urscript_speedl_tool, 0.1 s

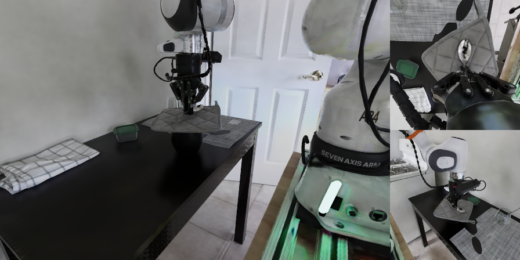R -21 191 642, -2 100 -2, 82 0 -57, 8. Camera 334, 0 37 93, 100 0 0

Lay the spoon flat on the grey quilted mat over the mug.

speedl(in_tool([0.006, 0.002, 0.001, 0.00, 0.00, 0.00]), a=5)
rq_move(255)
